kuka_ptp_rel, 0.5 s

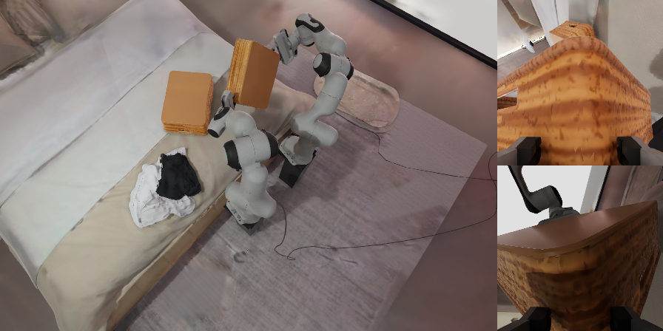R joints -75 -10 -137 -133 -128 129 -92, -477 132 731, -35 90 -25, 27 -16 -95, 44. L joints 104 47 37 -85 40 77 39, -510 549 737, -17 -97 -16, 50 5 -86, 57. Camera 184 -469 2010, -24 26 -94, 74 67 0

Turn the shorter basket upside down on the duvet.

R: PTP_REL {A1 0.47, A2 -4.51, A3 -2.07, A4 3.82, A5 6.09, A6 5.54, A7 -22.87}
R: GRIP(43.2)
L: PTP_REL {A1 4.54, A2 -1.88, A3 -4.66, A4 -0.94, A5 -2.87, A6 4.96, A7 13.31}
L: GRIP(54.4)
